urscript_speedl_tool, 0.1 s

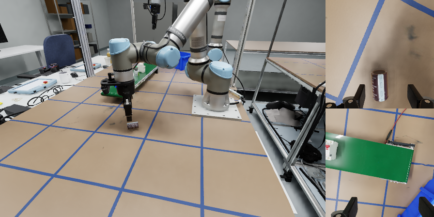R -70 87 1487, -9 100 4, 7 -3 100, 88. L -153 393 626, 0 100 0, -23 0 97, 64. Camera 458, 0 49 87, 100 0 0

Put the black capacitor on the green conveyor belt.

speedl(in_tool([0.000, 0.000, 0.000, 0.00, 0.00, 0.00]), a=5) # right
rq_move(0) # right
speedl(in_tool([0.002, 0.006, -0.001, 0.00, 0.00, 0.00]), a=5) # left
rq_move(68) # left
